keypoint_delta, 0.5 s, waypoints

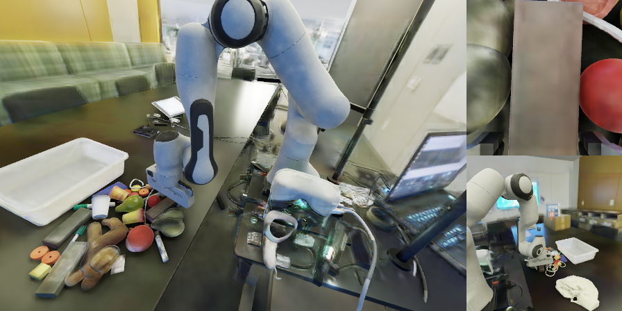R -161 567 512, 1 100 -1, -86 1 50, 59. Camera 587, 8 54 84, 99 -14 0

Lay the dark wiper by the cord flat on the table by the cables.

R501498500484500510516500490
